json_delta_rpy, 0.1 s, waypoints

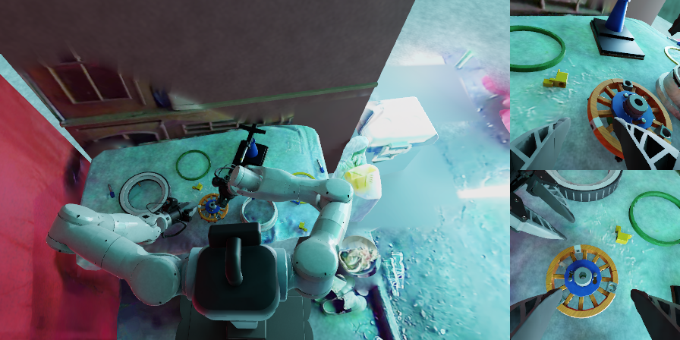R 393 80 146, 20 48 -86, 95 -29 5, 72. L 380 215 79, 59 -54 -59, -51 -82 25, 44. Camera -169 -33 1320, 50 -3 -86, -5 -100 0

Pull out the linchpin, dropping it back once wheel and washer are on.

{"right": {"position": {"x": 9.4, "y": -10.5, "z": 60.0}, "rotation": {"roll": 3.7, "pitch": -3.7, "yaw": -16.4}, "grip": 0.73}, "left": {"position": {"x": 0.1, "y": 0.2, "z": -0.9}, "rotation": {"roll": 0.2, "pitch": 0.1, "yaw": -0.1}}}
